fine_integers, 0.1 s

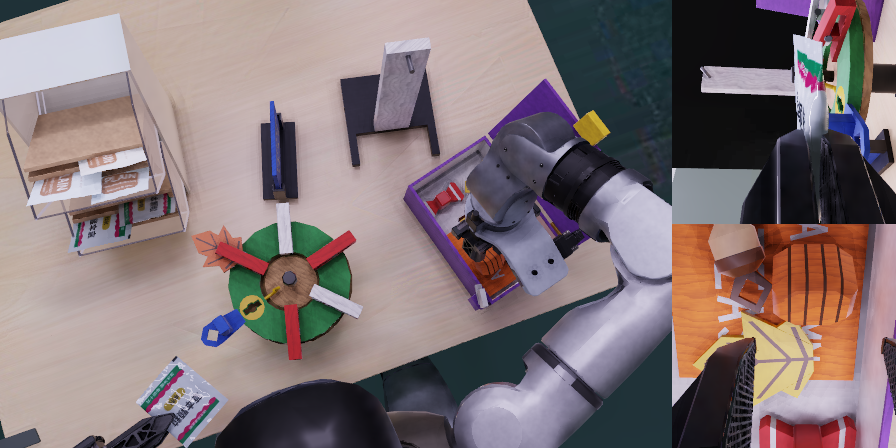R 178 -243 97, -18 -4 -98, -24 97 0, 38. L 112 148 146, 27 -96 -6, -7 4 -100, 2. Camera 93 -26 968, 19 -7 -98, -34 -94 0
17806,-24311,9679,3627,-29354,299,3767,11212,14843,14613,-3653,21542,-20480,189

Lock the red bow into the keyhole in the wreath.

20514,-23474,9780,3700,-30097,67,2850,11219,14828,14619,-3675,21553,-20478,0
